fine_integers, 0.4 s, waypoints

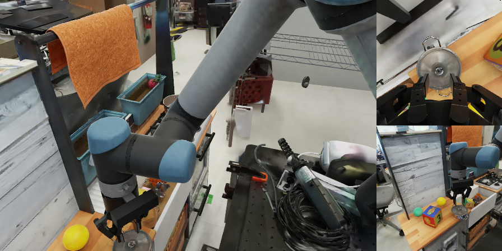R 552 193 95, 0 0 -100, 50 87 0, 34. Camera 276 515 664, 30 -78 -56, -93 -36 0
55227,19345,9531,-8120,-30317,38,3430

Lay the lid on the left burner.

55117,19321,5865,-8128,-30314,37,3437
